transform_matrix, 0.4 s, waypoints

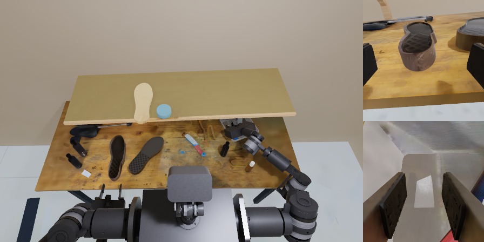R 607 -296 27, 65 25 -72, 37 -93 1, 32. L 225 380 46, 99 1 -13, 0 -100 -8, 81. Camera -117 23 1190, 55 -1 -83, -1 -100 0
right matrix: 0.663 0.367 0.652 0.607 0.268 -0.930 0.251 -0.296 0.699 0.008 -0.715 0.027; gripper: 0.032
left matrix: 0.128 0.000 0.992 0.225 -0.075 -0.997 0.009 0.380 0.989 -0.075 -0.127 0.046; gripper: 0.081

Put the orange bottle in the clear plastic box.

right matrix: 0.778 0.217 0.590 0.553 0.173 -0.976 0.131 -0.323 0.604 0.000 -0.797 0.068; gripper: 0.030
left matrix: 0.128 0.000 0.992 0.225 -0.075 -0.997 0.009 0.379 0.989 -0.076 -0.128 0.046; gripper: 0.082
